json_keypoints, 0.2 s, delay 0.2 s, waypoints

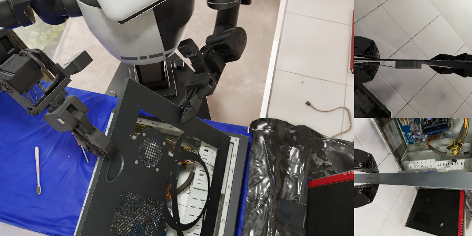R 418 -124 502, 61 46 -65, 25 66 71, 18. L 318 65 367, 79 -56 25, -27 -68 -69, 5. Camera 579 4 1202, -31 5 -95, 18 98 0
{"right": {"points": [344.9, -178.8, 579.8, 412.9, -136.2, 488.6, 422.5, -111.1, 515.4]}, "left": {"points": [223.1, 132.4, 336.8, 314.3, 56.3, 358.0, 321.0, 73.1, 375.1]}}

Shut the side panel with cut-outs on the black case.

{"right": {"points": [345.6, -181.7, 573.1, 415.8, -133.6, 487.8, 421.0, -120.4, 501.9]}, "left": {"points": [222.1, 131.6, 333.6, 313.2, 56.3, 356.7, 318.5, 69.7, 370.5]}}
